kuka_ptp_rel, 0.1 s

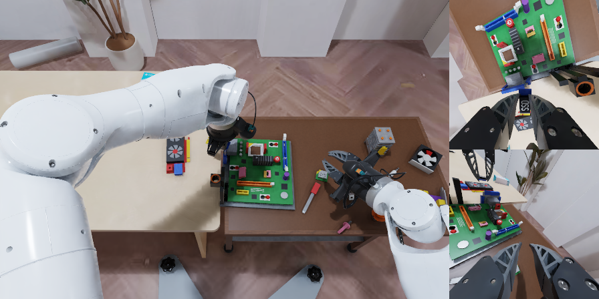R joints -98 -63 93 -114 -15 23 45, 478 -193 133, 75 43 -49, 65 -62 44, 22. L joints -11 -68 32 -75 -29 25 -55, 521 92 124, 16 -3 -99, -93 33 -16, 21. Camera 85 64 814, 51 3 -86, 5 -100 0

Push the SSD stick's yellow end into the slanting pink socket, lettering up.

R: GRIP(21.8)
L: PTP_REL {A1 0.79, A2 -1.13, A3 -1.06, A4 0.60, A5 -1.45, A6 2.05, A7 0.22}
L: GRIP(0.0)
